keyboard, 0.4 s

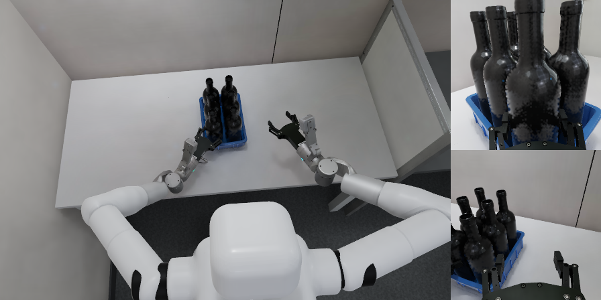R 174 979 547, -48 18 86, 87 0 49, 69. L -75 1116 569, 54 0 84, 84 0 -54, 67. Camera 1222, -2 91 40, 100 2 0

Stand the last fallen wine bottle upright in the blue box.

L> f1 z3
